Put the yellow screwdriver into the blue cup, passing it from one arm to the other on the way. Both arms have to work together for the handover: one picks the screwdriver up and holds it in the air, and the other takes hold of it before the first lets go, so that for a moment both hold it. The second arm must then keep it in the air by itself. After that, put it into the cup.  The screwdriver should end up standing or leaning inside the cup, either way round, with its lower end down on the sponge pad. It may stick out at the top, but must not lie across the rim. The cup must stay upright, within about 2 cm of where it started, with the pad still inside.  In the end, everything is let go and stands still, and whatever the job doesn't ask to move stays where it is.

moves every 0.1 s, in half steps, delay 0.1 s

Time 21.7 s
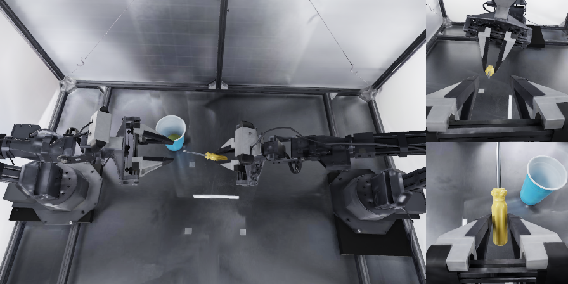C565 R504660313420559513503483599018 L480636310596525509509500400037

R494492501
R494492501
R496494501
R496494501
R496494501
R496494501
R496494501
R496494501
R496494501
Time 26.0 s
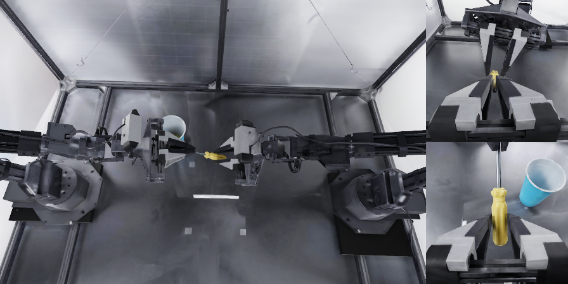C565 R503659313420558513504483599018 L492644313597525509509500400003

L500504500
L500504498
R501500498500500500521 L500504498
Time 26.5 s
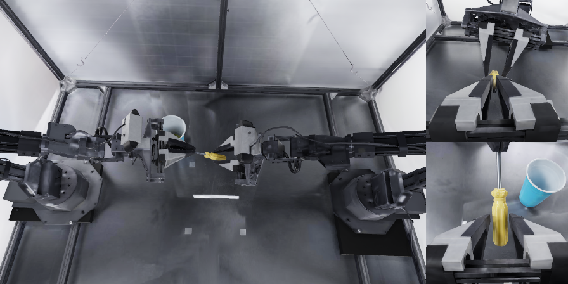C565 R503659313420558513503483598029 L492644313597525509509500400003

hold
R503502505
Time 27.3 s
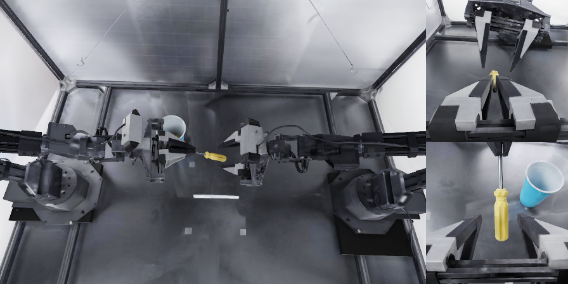C565 R507655311419557512504484599043 L492644313597525509509500400003

R565470494 L489500515499492511497
R573460494 L484494520499490511497
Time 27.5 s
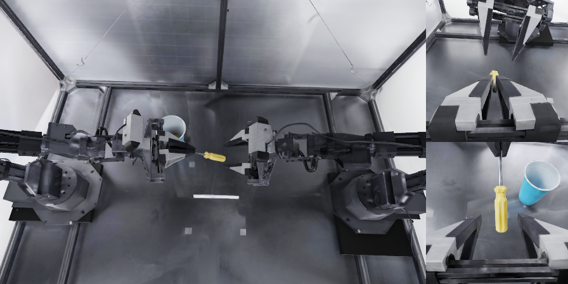C565 R511651311419557512504484599044 L491645314596527510511500401003

R574460492 L473486533496486517497
R574462492 L465484548496480524497
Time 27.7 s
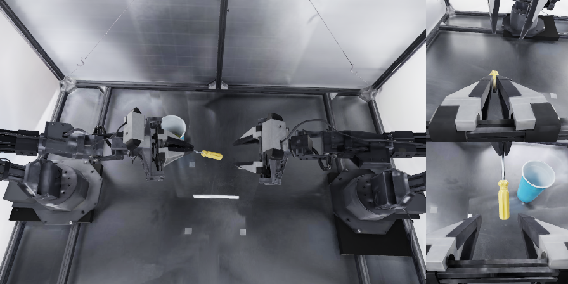C565 R516646310418556512504484599044 L490646316594532513514500401003

R552480493 L472484538496484517497
R530500497 L470486538497484519497
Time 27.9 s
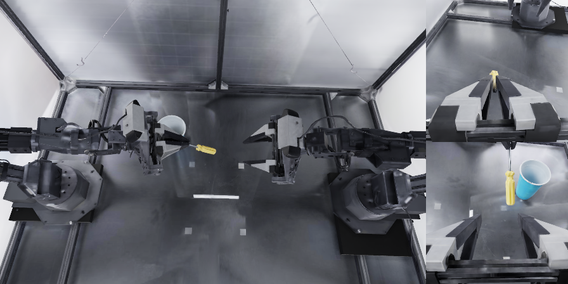C565 R522642309418556513504484599044 L487645320590539518519500402003

R515516500 L467488543496480526497
R509518502 L462488553495476528497
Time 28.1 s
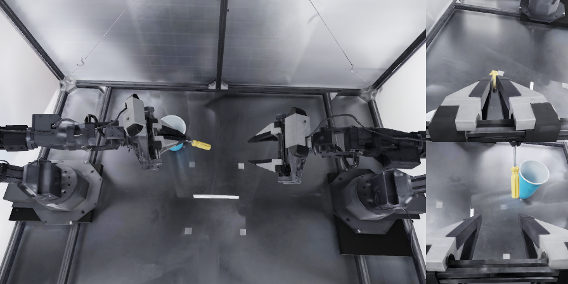C565 R523640309418556512504484599044 L485645323586546521524500403003

R507518502 L459490558495474528497
R507518502 L455492559491476529497
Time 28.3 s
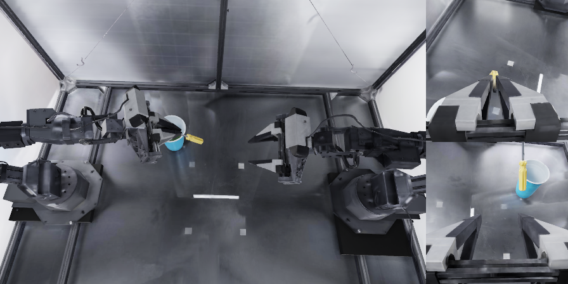C565 R523640309418556512504484599044 L481645328580554527531501405003

R507518502 L456494554489478530497
R507518502 L468494539490486519497
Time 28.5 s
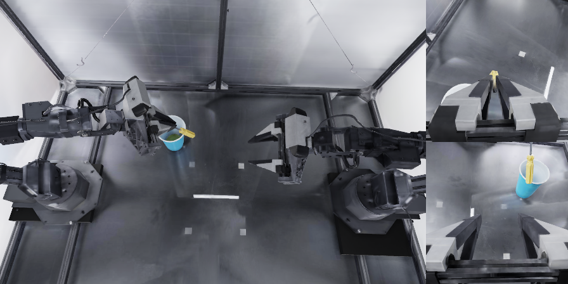C565 R523640309418556512504484599044 L477645333572562531538502408003

R507518502 L475498531490490517497
R507518502 L478502528490490517497
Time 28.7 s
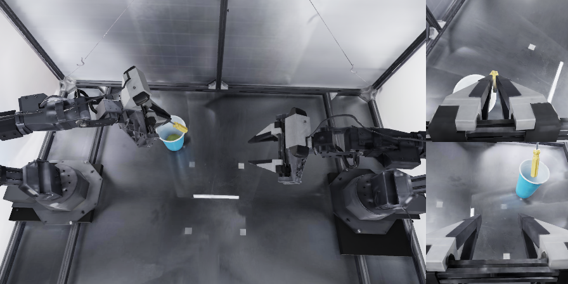C565 R524641309418556512504484599044 L474645337567567532542501409003

R505512503 L478502528490490517497
R504508501 L482500525493492512497
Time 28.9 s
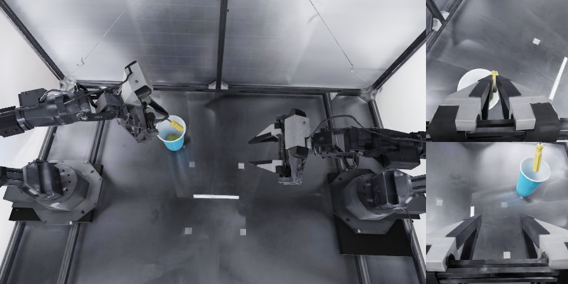C565 R524642309419557512504484599044 L473646339562572532545501411003

R502506501 L488498517496496507497
R501504504 L491498513496496507497
